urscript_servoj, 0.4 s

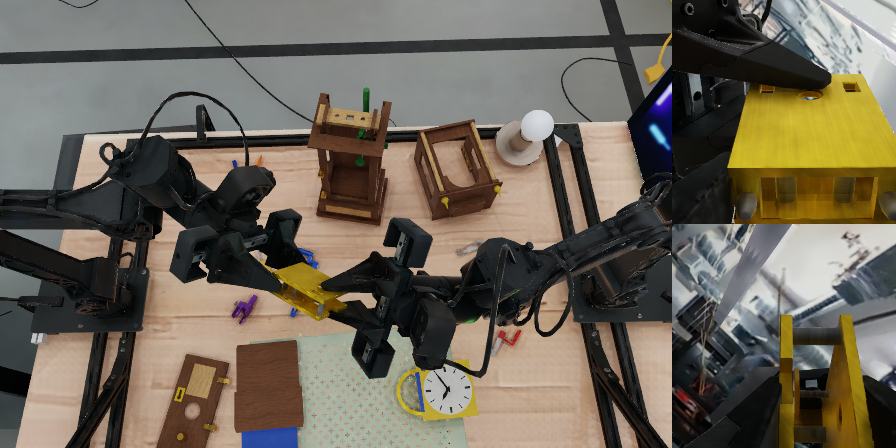R joints 19 96 69 57 9 -55, -129 26 466, -12 86 49, 70 -27 66, 24. L joints 3 72 62 23 43 -54, -101 72 455, -64 -75 16, -46 54 70, 52. Camera -287 1 1009, 41 3 -91, -1 -100 -4
servoj([0.3245, 1.6803, 1.2109, 0.9899, 0.1579, -0.9544]) # right
rq_move(178) # right
servoj([0.0528, 1.2603, 1.0899, 0.4020, 0.7419, -0.9477]) # left
rq_move(89) # left

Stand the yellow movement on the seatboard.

servoj([0.3246, 1.6801, 1.2110, 0.9885, 0.1579, -0.9540]) # right
rq_move(255) # right
servoj([0.0527, 1.2602, 1.0876, 0.4056, 0.7420, -0.9475]) # left
rq_move(49) # left
